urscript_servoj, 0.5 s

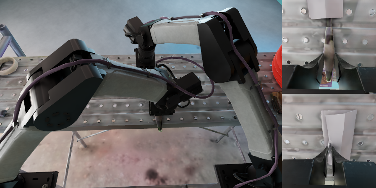R joints 36 141 111 -43 12 33, 424 -43 29, 35 0 -94, 1 -100 0, 9. L joints -66 137 98 -37 -31 -62, 255 -85 20, 56 2 -83, 2 -100 -1, 28. Camera -82 2 598, 58 -4 -81, -4 -100 1
servoj([0.6239, 2.4633, 1.9369, -0.7450, 0.2056, 0.5819]) # right
rq_move(230) # right
servoj([-1.1473, 2.3846, 1.7180, -0.6537, -0.5432, -1.0888]) # left
rq_move(173) # left

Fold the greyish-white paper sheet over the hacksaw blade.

servoj([0.6239, 2.4633, 1.9369, -0.7355, 0.2090, 0.5823]) # right
rq_move(255) # right
rq_move(255) # left
